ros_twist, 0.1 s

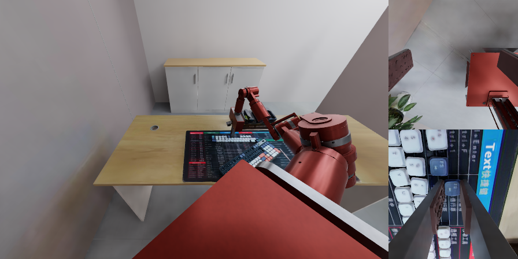R 440 -670 18, 0 0 -100, 77 -64 0, 15. L 445 412 78, -2 0 -100, 0 -100 0, 94. Base. Head -40 40. Camera 93 -36 631, 59 -49 -64, -65 -76 0

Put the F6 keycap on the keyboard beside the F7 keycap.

right_twist: {linear: {x: 0.010, y: 0.021, z: 0.056}, angular: {x: 0.04, y: 0.00, z: 0.04}}
right_gripper: {position: 0.000}
left_twist: {linear: {x: 0.000, y: 0.000, z: 0.000}, angular: {x: 0.00, y: 0.00, z: 0.00}}
left_gripper: {position: 0.094}
cmd_vel: {linear: {x: 0.000, y: 0.000}, angular: {z: 0.00}}
head: {pan: 0.00, tilt: 0.00}
